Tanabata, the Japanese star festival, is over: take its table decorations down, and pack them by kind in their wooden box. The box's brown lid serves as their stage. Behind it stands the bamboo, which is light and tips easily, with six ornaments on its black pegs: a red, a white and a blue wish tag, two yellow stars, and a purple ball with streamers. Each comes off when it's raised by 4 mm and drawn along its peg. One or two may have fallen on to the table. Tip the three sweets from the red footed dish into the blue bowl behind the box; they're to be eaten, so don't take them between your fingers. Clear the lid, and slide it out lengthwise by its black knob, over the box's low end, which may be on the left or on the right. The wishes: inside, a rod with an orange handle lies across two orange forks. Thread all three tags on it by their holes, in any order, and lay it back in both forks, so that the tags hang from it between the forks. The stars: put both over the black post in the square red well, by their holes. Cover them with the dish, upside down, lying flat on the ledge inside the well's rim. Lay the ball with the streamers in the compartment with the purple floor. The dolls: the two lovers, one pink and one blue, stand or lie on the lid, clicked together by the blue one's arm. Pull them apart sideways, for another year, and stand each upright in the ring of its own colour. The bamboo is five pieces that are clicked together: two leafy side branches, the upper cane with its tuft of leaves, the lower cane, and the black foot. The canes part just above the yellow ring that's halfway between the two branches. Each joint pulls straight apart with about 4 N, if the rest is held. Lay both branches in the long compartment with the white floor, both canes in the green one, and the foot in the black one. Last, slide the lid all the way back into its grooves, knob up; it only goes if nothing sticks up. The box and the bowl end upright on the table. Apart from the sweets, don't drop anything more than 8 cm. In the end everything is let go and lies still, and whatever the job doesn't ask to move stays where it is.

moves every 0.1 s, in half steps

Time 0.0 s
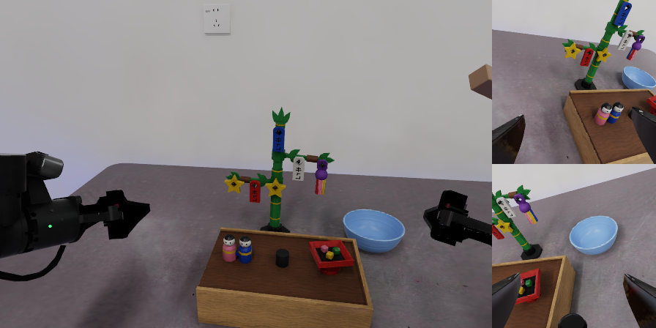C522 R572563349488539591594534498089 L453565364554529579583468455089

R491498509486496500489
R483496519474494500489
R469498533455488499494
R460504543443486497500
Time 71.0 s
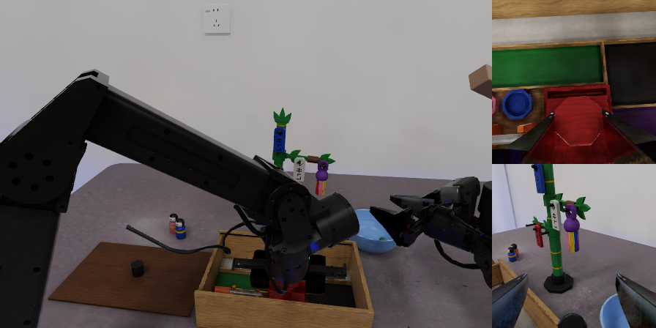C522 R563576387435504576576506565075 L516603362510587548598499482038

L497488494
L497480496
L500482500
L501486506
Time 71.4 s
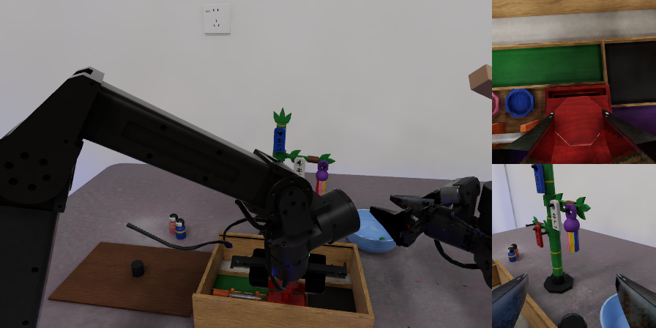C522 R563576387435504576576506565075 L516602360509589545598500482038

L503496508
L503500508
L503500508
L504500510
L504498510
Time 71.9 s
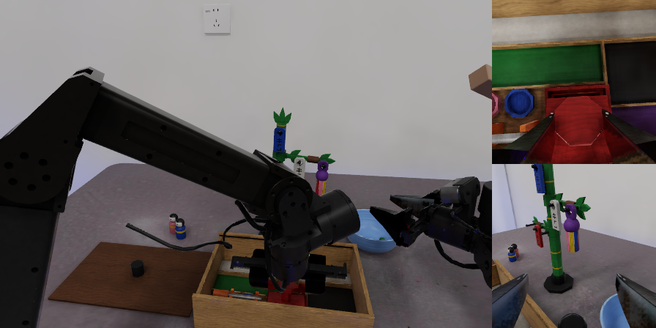C522 R563576387435504576576506565075 L516602360509589545598499482038

L503498508
L503498508
L504498510
L503498508
L501498508
L501498508
L501498508
L501498506
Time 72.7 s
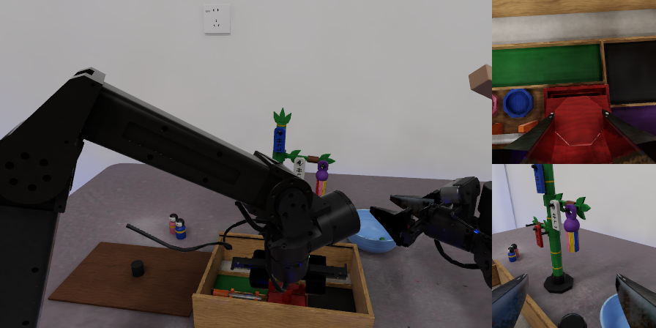C522 R563576387435504576576506565075 L516602360509589545598499481038

L499496506
L499496506
L499496506
L499498506
L499498506
L499498506
L499498504
hold
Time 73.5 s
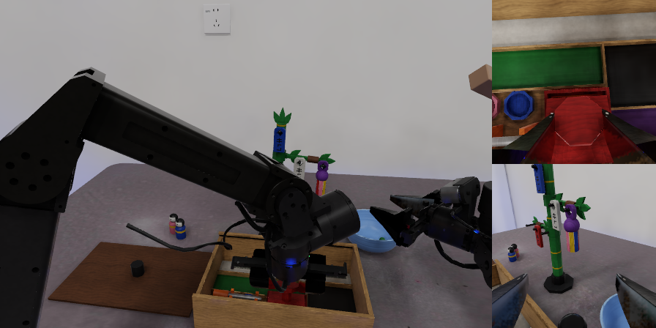C522 R563576387435504576576506565075 L516602361509588546598499482038

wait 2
L501502496500498502490
L501506492499498504490
L498510490
L499510494
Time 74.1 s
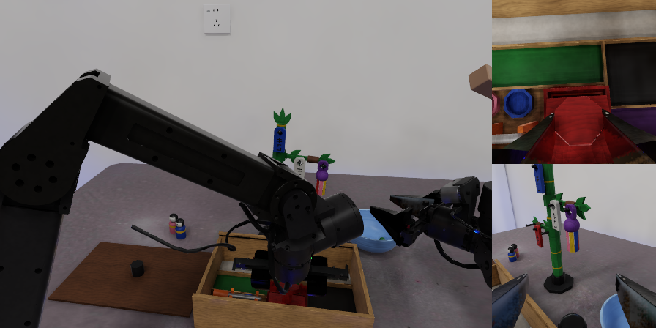C522 R563576387435504576576506565075 L516603360507588546598501483038

L499506496
L499506496
L499504496
L499504496
L499504496
L500504498
L500504498
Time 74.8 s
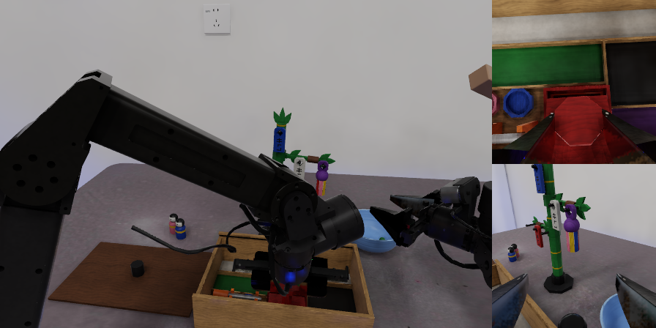C522 R563576387435504576576506565075 L516603360507588547599501483038

L500504498
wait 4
L499502496
L499502496
L499502496
L499502496
L499502496
hold
L500504498
L500506498
L500508498
L500508498
L500512498
L500518498
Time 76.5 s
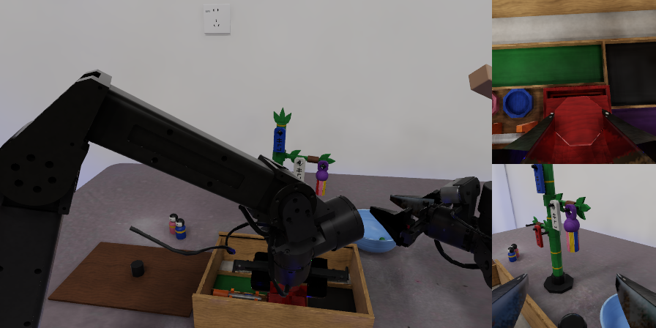C522 R563576387435504576576506565075 L516603360508588547599501483038

L500516498
L500516498
L500516498
L500516498
L500516498
L500516498
L500514498
L500514498
L500508498498502500490
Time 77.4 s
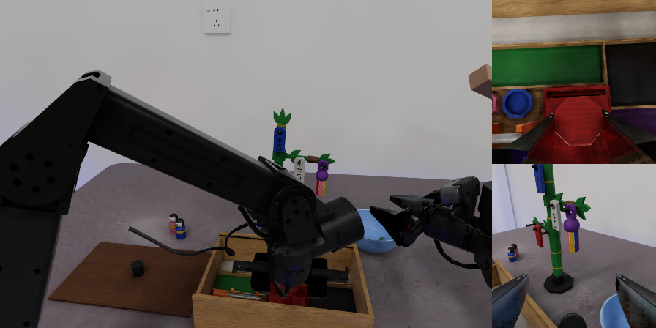C522 R563576387435504576576506565075 L516603360508587548599500483038

L500502500
L498498502502502500490
L498494502506504499490
L498494502512502498490
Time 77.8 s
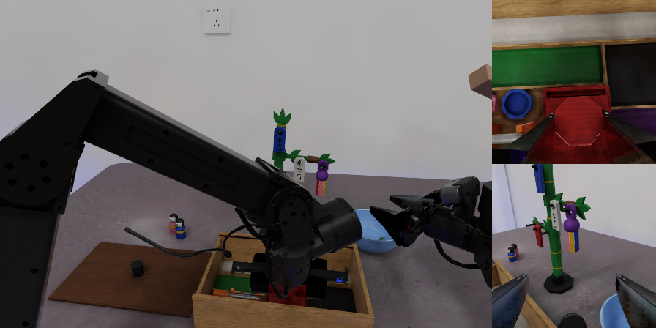C522 R563576387435504576576506565075 L516603360509587549598499482038

L500498502518502497490
L501498504522500496490
L501498504522500496490
L501498506522500496490
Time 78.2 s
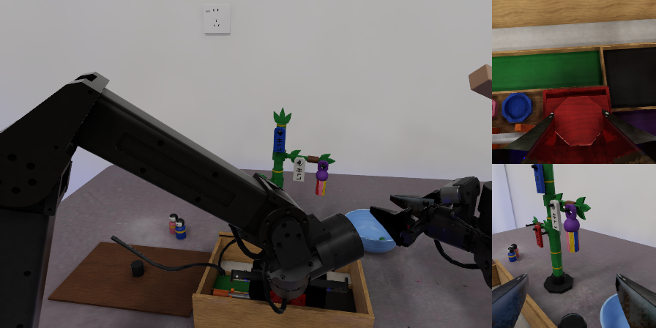C522 R563576387435504576576506565075 L516604360511580559598500481038

L501498506520498497490
L499496508512498498490
L499494508506498499490
L499494508
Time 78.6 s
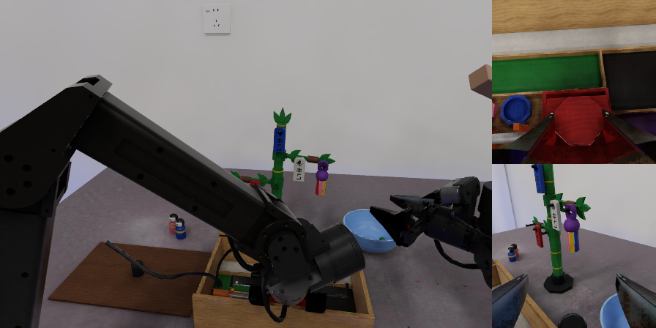C522 R563576387435504576576506565075 L516604360512577563598500481038

L499494508
L499494508
L499496506
L499496506
L499496504
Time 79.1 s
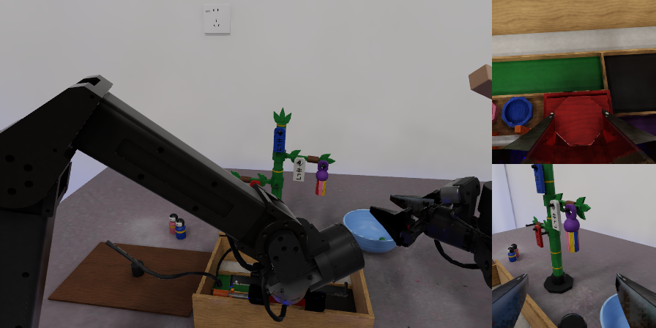C522 R563576387435504576576506565075 L516604360512576564598500482038

L500496502
L502496500
L502496500
hold
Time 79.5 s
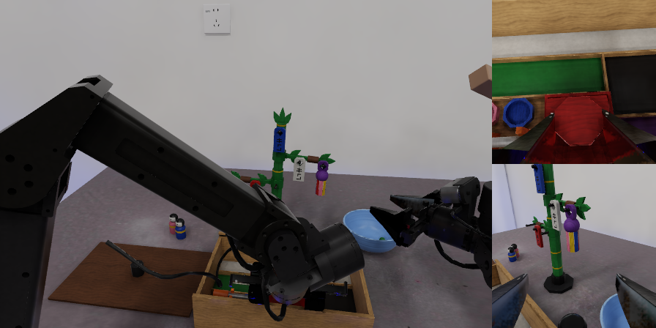C522 R563576387435504576576506565075 L516604361511576564598500482038

hold
hold
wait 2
L500500502502500498490
L501502506
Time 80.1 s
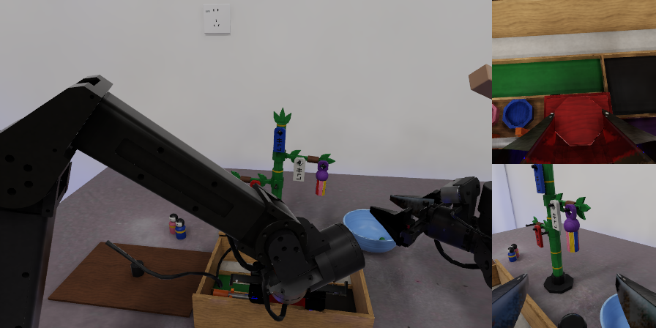C522 R563576387435504576576506565075 L516604361512575565598500482038

L501502504506500497490
L500502502508500499490
L500504498508500499490
L500504498508500497490
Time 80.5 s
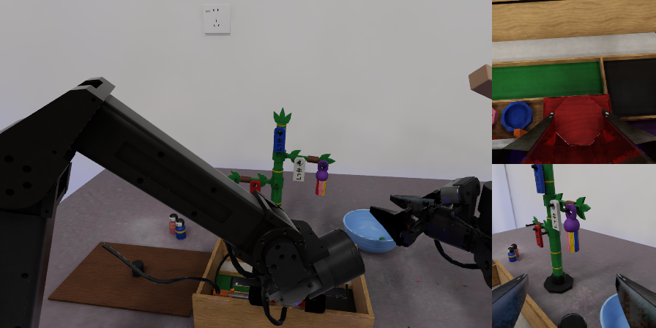C522 R563576387435504576576506565075 L516604361513572568598500482038

hold
hold
hold
hold
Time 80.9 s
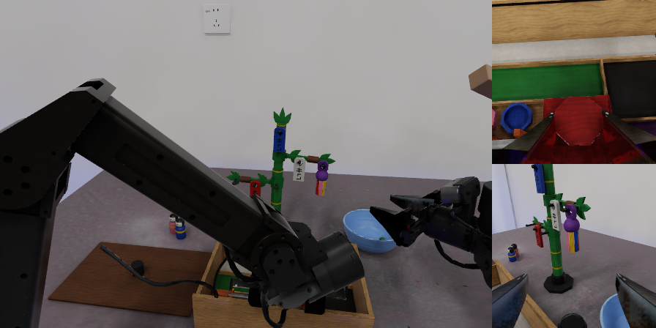C522 R563576387435504576576506565075 L516604361513571569598500482038

hold
hold
hold
L500502500500500500514
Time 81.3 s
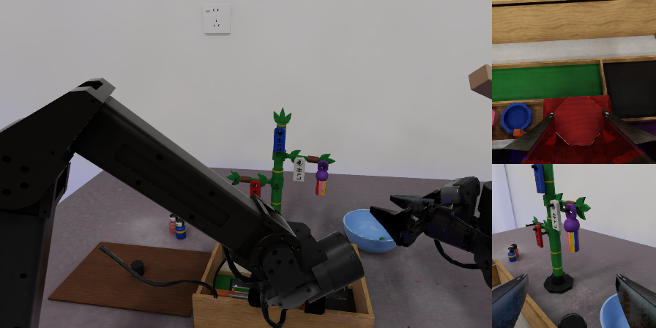C522 R563576387435504576576506565075 L516604361514571569598499482039

L500502500500500502508
L500502498500500502505
hold
hold
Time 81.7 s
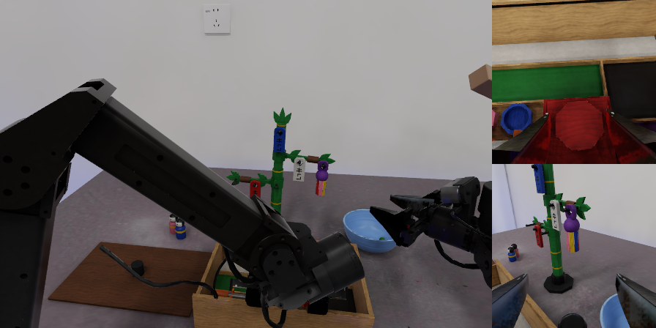C522 R563576387435504576576506565075 L516604361513570570598500482046

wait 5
L500480498
L500460498
R490502524498512500460 L490438500495508507500
R479504548496526501460 L483424505494512511500
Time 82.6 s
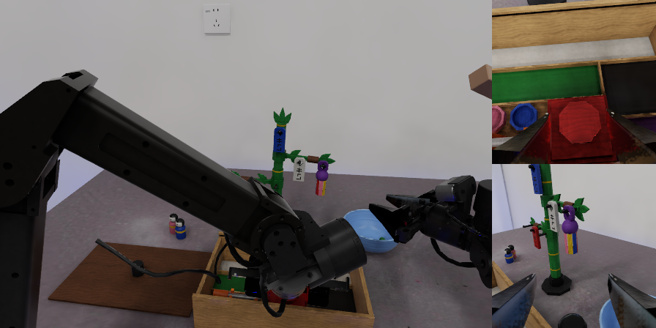C522 R561575389438505578578505562052 L515597360513573567598502479046

R465508571492546501470 L462460518486530527476
R456514582490562504489 L450500528480544538476
R454516566490572502500 L448518527476558538487
R457514547490576500500 L449514524477562534500
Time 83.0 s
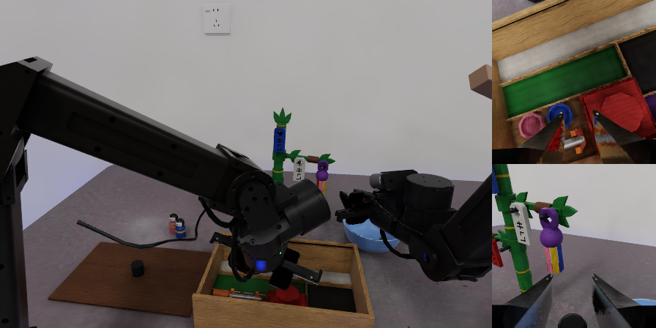C522 R550577402470509595595507530032 L506597364512585550587516453023

R461510524491574497500 L454506518480568526500
R465508508493572497500 L454506516481572521500
R475506506495562497500 L458502513484574513500
R482504511497552496500 L461498508485576506500
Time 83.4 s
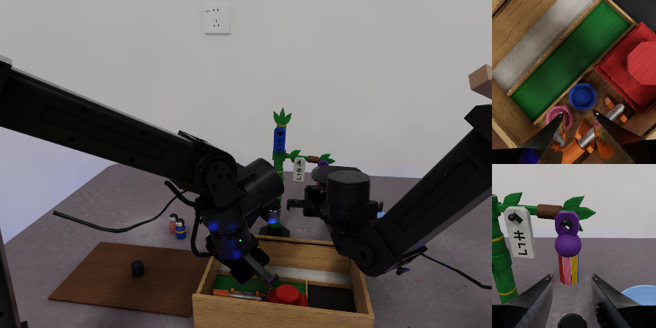C522 R540577405510512599599504490032 L496599366519594530557514419023

R490504516497540496500 L464492506491578497500
R490506514497530496500 L466490501496578490500
R497506507500516498500 L472492501502576486500
R500508500500506498500 L476496502505574481500
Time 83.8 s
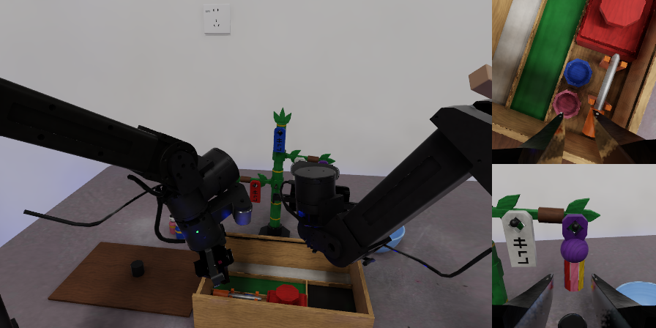C522 R538577407526511596597502474032 L489600366533594512516507402023

R502506500 L484500501509564478500
R500504500 L488500500513556478500
R500506500 L494498503513542482500
R502506500 L499496504512530484500
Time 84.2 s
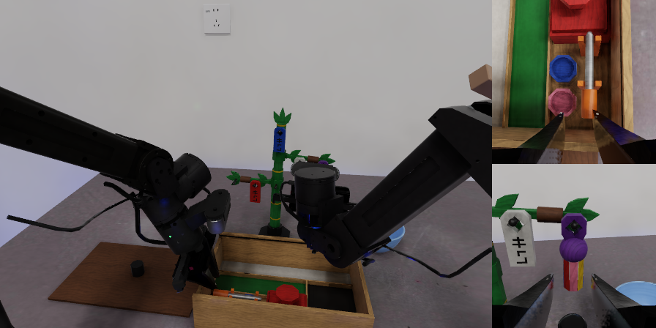C522 R539577408526511596596501474032 L485602365545589503487510401023

R500504500 L503492506508516489500
L505490505507508493500
L505490505505504495500
L503490506505502495500
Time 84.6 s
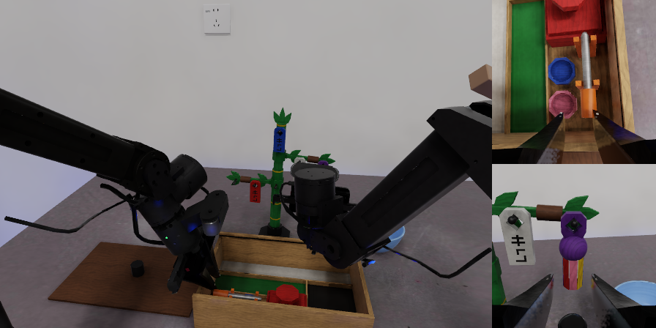C522 R539578408526511596596501473032 L485602365547588502483511402023

L503492506503502495500
L503492506
L503494504
L503494504
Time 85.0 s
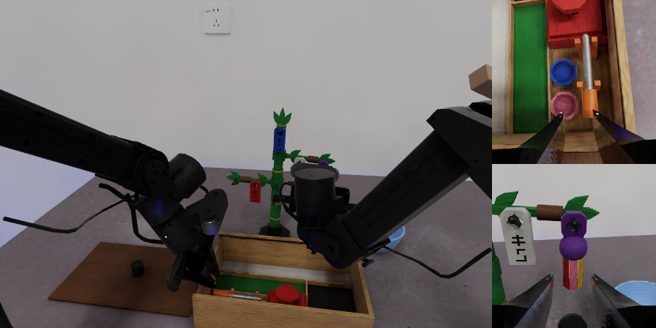C522 R539578407526511596596501473032 L486601365548588503482513402023

L502496502
hold
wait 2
L500502498486500504500
L497504494473502506500
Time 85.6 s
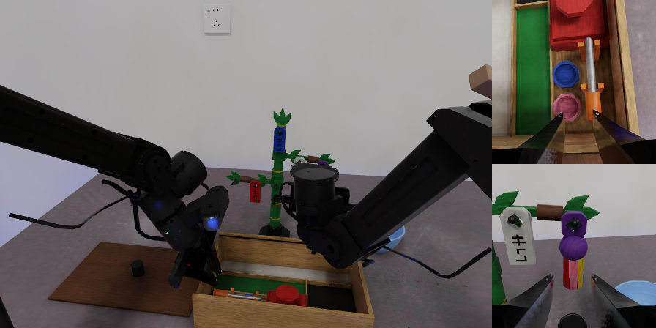C522 R539578407526511596596501473032 L486600366548588499482509402023

L494506487461502508500
L493504481455502509500
L493502483461502508500
L493502483469502507500
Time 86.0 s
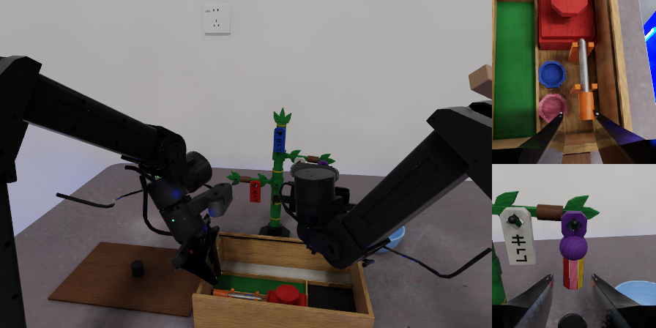C522 R539578407526511596596501473032 L486601366545587480482487402023

L494500487480502503500
L496502488490500502500
L497502492
L499504494
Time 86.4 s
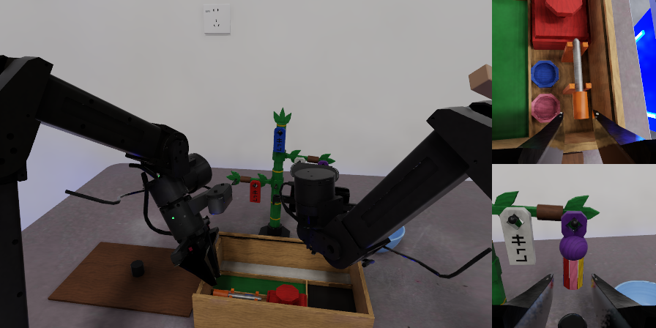C522 R539578407526511596596501473032 L486600364544586474482480404023

L499502494
L499502494
L497502494
L497502496
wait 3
R507502519500506500500 L509518494
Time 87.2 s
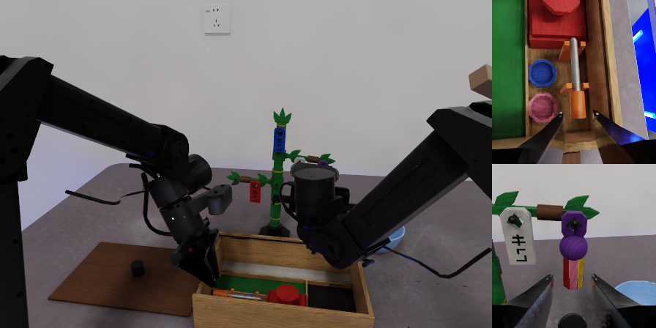C522 R538578408527511596596501473032 L486601364543586473482479404023

R512506537502512500500 L516536489
R516508536502512500500 L519536491
R514506526500506498500 L516524497
R508498515 L511512502
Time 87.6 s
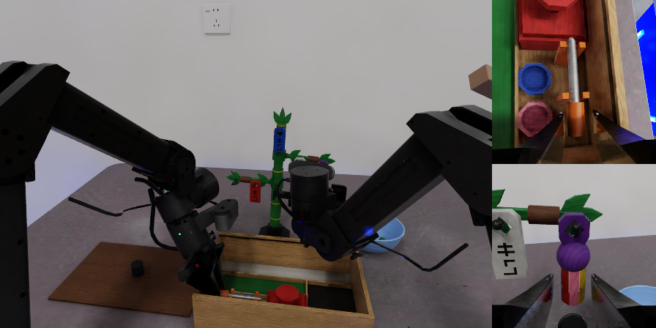C522 R541579414532510594595501468032 L488607361543586472482478404023

R503498508 L505504503
R499502504500500500478 L503502504502502500484
R501504504500500500478 L502502502502502500484
R500502502500500500488 L502500502502502500493
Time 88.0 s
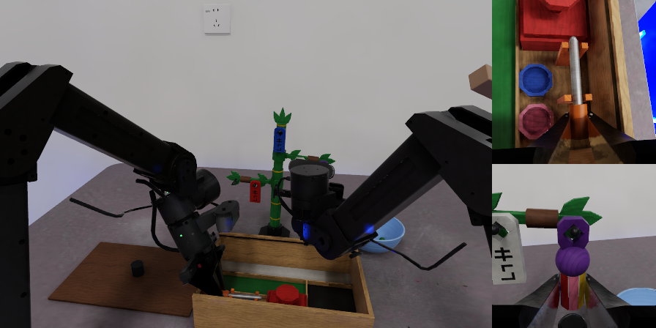C522 R541578414533510594594501467021 L489607362543586472482478404014

R500502502498498500489 L500500502502502500494
R500502502498500500489 L500500502502502500494
R500502500500500500489 L500500500502500500494
R500496500 L500484500
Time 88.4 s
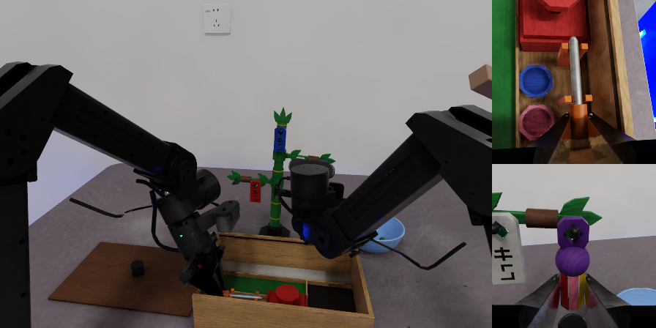C522 R541578415533510594594501467021 L489607362543586473481479404014

R500488500 L500470500
R500490500 L498466500
R500490500 L498470500
R500492500 L498482500
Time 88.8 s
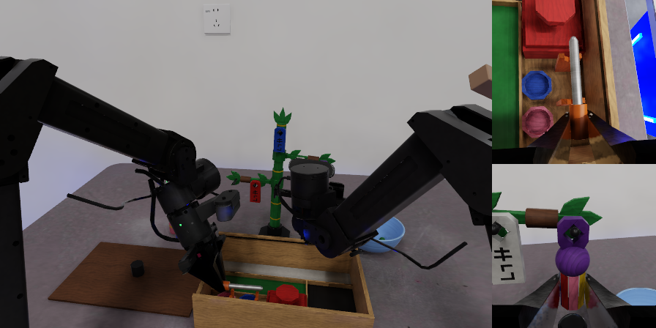C522 R541578414533510594594501467021 L489602362543586473481479404014

R500490500 L498492500
R500490500
R500490500
R500492500
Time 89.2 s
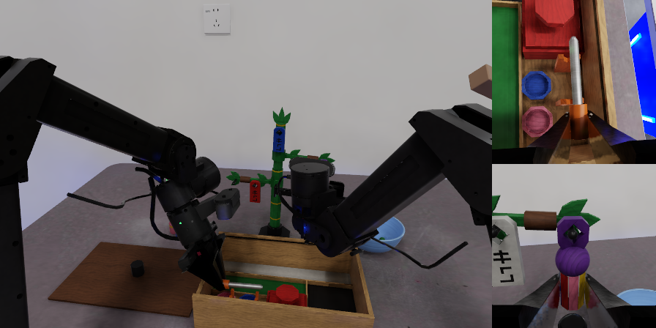C522 R541578414533510594594501467021 L489601362543586473481479404014

R500496500
hold
hold
hold
R498498500 L478488514
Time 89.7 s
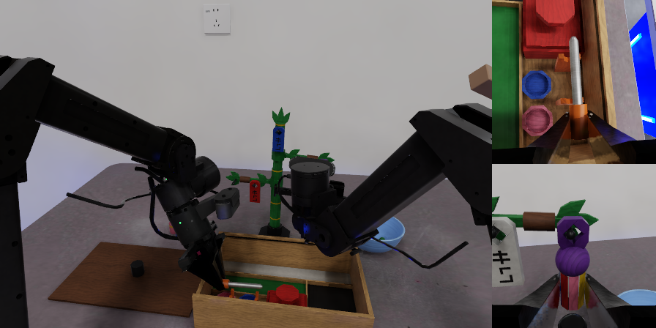C522 R541577414533510594594501467021 L488601362543586473482479404014

R496498501 L459476525
R494498491 L429464536
R493502479 L408458543
R494504473 L397456539
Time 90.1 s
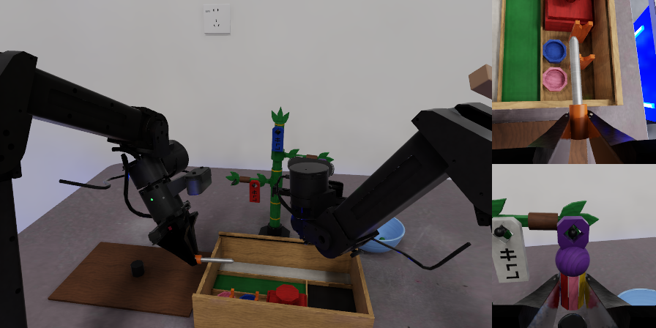C522 R540577413532510594595501468021 L477594370544586475484480403014

R496504472 L396460533496506499490
R493502467498500502490 L408468521493506497490
R488504461 L421472515495506497490
R463506470485490521490 L442478505495506497490
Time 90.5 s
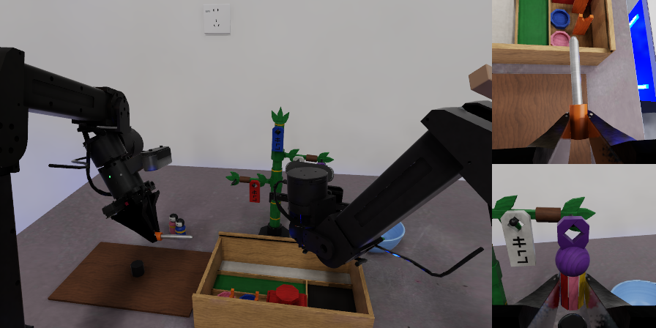C522 R537577406530512595595503470021 L457586377545585474484479404014

R442508479474482539490 L457484499495504497490
R434510466462480551490 L479492495495504497490
R437522447454482556490 L493498495
R455526422446494555490 L499502496
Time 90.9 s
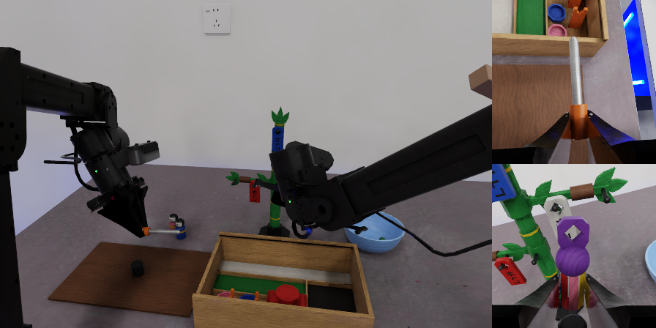C522 R526575401513535593594524478021 L453585377546584473482479404014

R469522408442502554490 L499502496
R488518390439514548490 L499502496
R503518382436522543490 L499502496
R517528392435530537490
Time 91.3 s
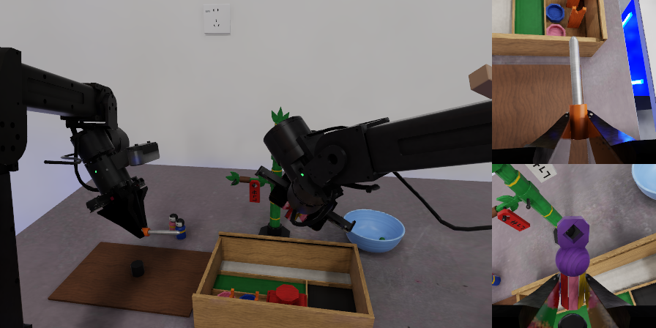C522 R522576381499571571579544457021 L453585377546584472482478404014

R523538405434534533490
R525556431436538529490
R525564451439542524490
R522564460441546522490
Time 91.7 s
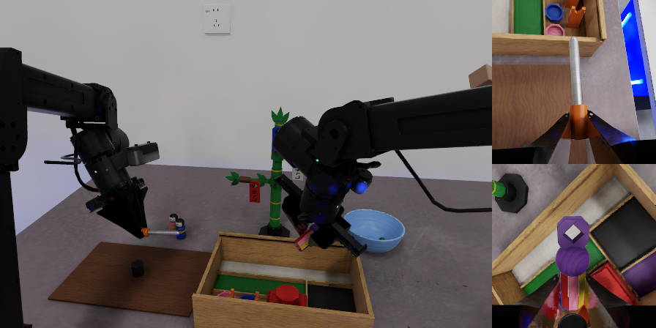C522 R526585370496592539557534425021 L453585376546584472482478404014

R522556460440548520490
R520544460442550517490
R519540456442552515490
R515532455441554512490
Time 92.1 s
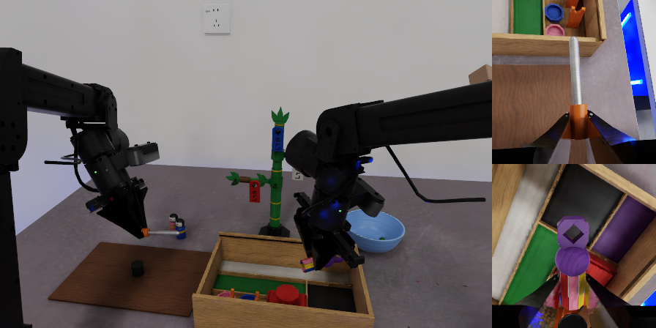C522 R528593365490599507526509404021 L453585376546584472482478404014

R515524457441554510490
R513516457442554507490
R513510457444554505490
R510522462454544503490
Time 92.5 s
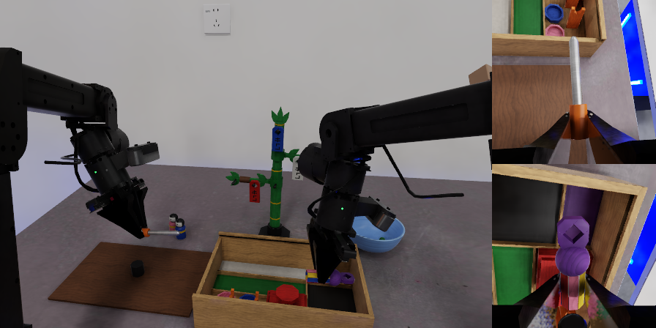C522 R530596359480596480494479402021 L453585376546584472482478404014

R509534466462534500490
R508554472475520498490
R508568476485510496490
R508560485493504497490
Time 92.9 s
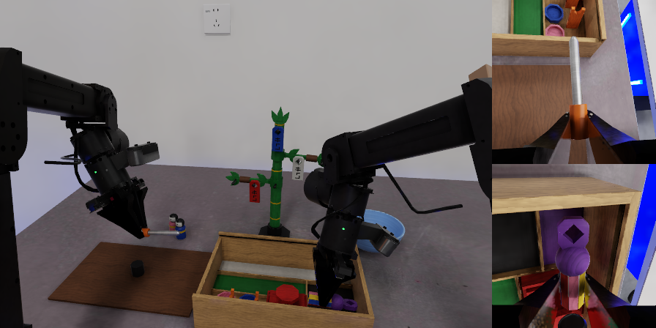C522 R530604356477593471484467407020 L453585376546584471482478404014

R506548489
R505538491495502497490
R506538489493502495490
R506524489493502495490
